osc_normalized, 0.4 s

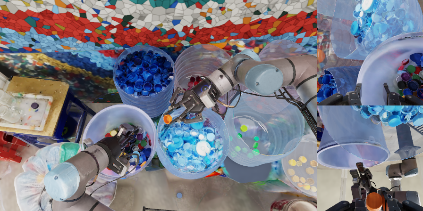R 503 -45 367, -30 89 -34, -95 -31 2, 28. L 508 92 285, 47 -55 -69, -47 51 -72, 40. Camera 299 41 1005, 37 -9 -92, -23 -97 0

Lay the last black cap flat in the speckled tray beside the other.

[0.028, -0.132, 0.017, -0.083, 0.010, 0.001, 1.00, 0.053, 0.012, -0.123, 0.002, 0.222, 0.225, 0.09]
